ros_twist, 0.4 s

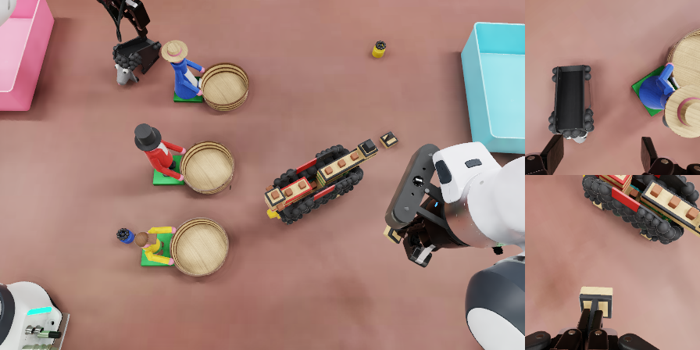R 156 -226 235, 10 17 -98, 89 -45 1, 6. L 615 329 201, 2 -5 -100, -58 -82 3, 70. Camera -4 -1 896, 36 3 -93, 3 -100 -2

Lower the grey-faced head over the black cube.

right_twist: {linear: {x: 0.000, y: 0.000, z: 0.000}, angular: {x: 0.00, y: 0.00, z: 0.00}}
right_gripper: {position: 0.000}
left_twist: {linear: {x: 0.062, y: 0.060, z: -0.069}, angular: {x: 0.03, y: 0.03, z: 0.07}}
left_gripper: {position: 0.070}
